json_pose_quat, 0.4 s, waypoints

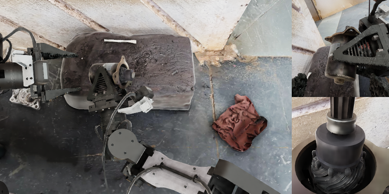R 315 52 264, 98 15 14, 19 -39 -90, 55. L 304 122 300, 17 -96 -21, -95 -11 -30, 73. Camera 29 -18 871, 36 -3 -93, 0 -100 3
{"right": {"position": [0.315, 0.052, 0.264], "rotation": [0.456, -0.578, 0.310, -0.601], "gripper": 0.055}, "left": {"position": [0.304, 0.122, 0.300], "rotation": [0.324, 0.513, -0.585, 0.539], "gripper": 0.073}}

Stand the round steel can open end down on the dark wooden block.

{"right": {"position": [0.315, 0.053, 0.267], "rotation": [0.464, -0.573, 0.308, -0.601], "gripper": 0.014}, "left": {"position": [0.305, 0.117, 0.293], "rotation": [0.310, 0.503, -0.605, 0.533], "gripper": 0.072}}
